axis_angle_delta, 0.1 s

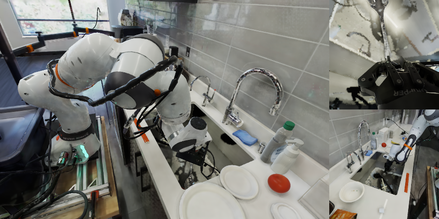R 527 -106 43, 17 24 -95, -71 70 5, 33. Camera 132 -616 787, 32 76 -57, 93 -36 5

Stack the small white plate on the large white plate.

position: 0.0 -0.1 0.3; rotation: -0.59 0.81 -0.04 0.2; gripper: 3.2
